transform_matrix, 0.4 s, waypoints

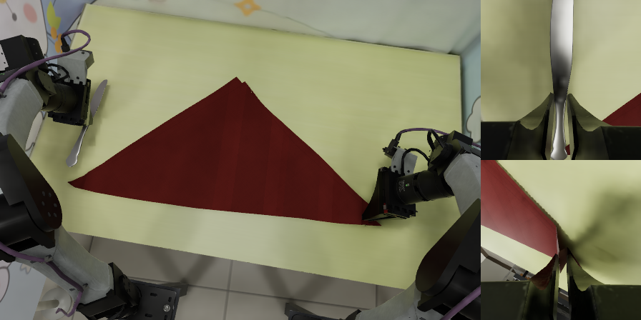R 266 -259 16, -6 45 -89, 4 -89 -45, 8. L 367 412 45, 39 -2 -92, -3 -100 1, 15. Camera 88 -3 802, 30 6 -95, 18 -98 0
right matrix: 0.997 0.036 -0.064 0.266 0.061 -0.893 0.445 -0.259 -0.042 -0.448 -0.893 0.016; gripper: 0.008
left matrix: 0.920 -0.027 0.390 0.367 -0.019 -1.000 -0.023 0.412 0.390 0.014 -0.921 0.045; gripper: 0.015

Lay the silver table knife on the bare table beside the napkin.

right matrix: 0.998 0.037 -0.042 0.270 0.052 -0.898 0.436 -0.264 -0.021 -0.437 -0.899 0.015; gripper: 0.000
left matrix: 0.916 -0.025 0.400 0.367 -0.015 -0.999 -0.029 0.411 0.401 0.020 -0.916 0.052; gripper: 0.000
